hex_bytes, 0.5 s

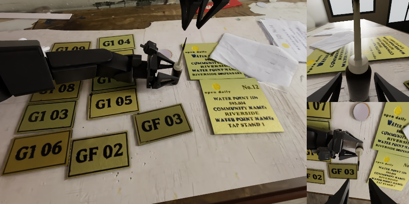R 86 168 298, -7 100 6, 96 5 26, 31. L 73 336 310, 99 11 2, 1 9 -100, 54. Base. Camera 386, 1 86 50, 100 -1 0

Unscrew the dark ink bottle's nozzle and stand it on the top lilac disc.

8168078037F880880CB127F97F580480D8007EBCC5800800800
